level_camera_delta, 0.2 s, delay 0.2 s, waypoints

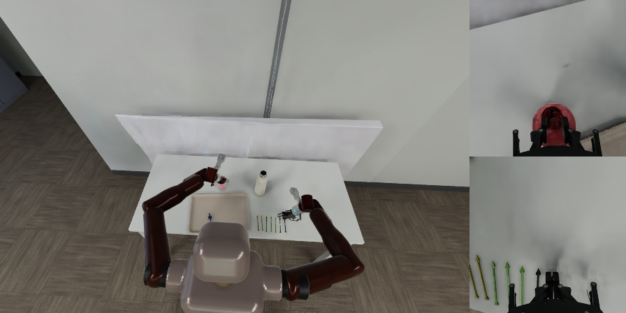R 322 1216 508, -27 96 11, 96 28 -3, 3. L -76 1137 739, 17 87 47, 94 -1 -33, 23. Camera 1232, 1 77 63, 100 -1 0

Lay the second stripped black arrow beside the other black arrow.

R500500500500500500497 L500503499501501500488
